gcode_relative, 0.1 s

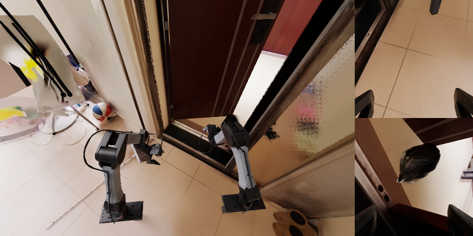R 506 -330 280, 65 -46 -60, 26 -61 75, 78. L 291 127 364, -23 -68 -69, -95 30 2, 85. Camera -91 27 1242, 63 -3 -78, -7 -100 -1

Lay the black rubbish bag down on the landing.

T1 G91 G1 X0.0 Y0.0 Z0.0 A0.0 B0.0 C0.0 S78.8
T2 G91 G1 X0.0 Y0.0 Z0.0 A0.0 B0.0 C0.0 S86.1
